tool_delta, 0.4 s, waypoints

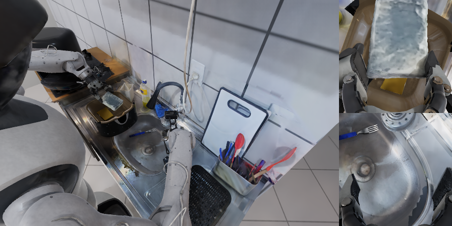R 15 735 562, -16 68 72, 99 9 14, 109. L -359 625 728, 60 75 -28, -41 -2 -91, 79. Camera 809, 0 72 69, 100 -1 0

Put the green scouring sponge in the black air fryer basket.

R536487597474508508501 L424495541504478498489
